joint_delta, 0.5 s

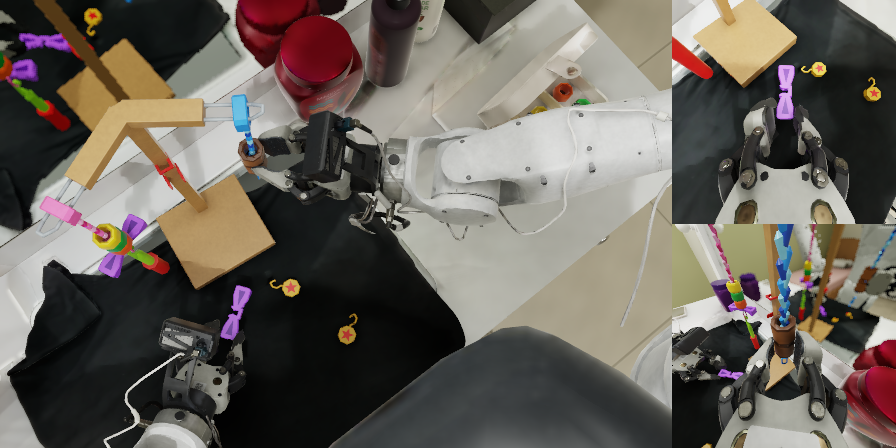R joints -1 -24 -22 -120 -15 14 -17, 458 -81 247, 70 71 -8, 71 -70 1, 27. L joints -3 -40 51 -118 11 20 15, 336 95 45, 47 -65 -60, -78 -62 6, 22. Camera 211 -7 980, 17 -13 -98, -61 -79 0

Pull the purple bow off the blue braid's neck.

R500500500500500500500473 L517494501507499506508478
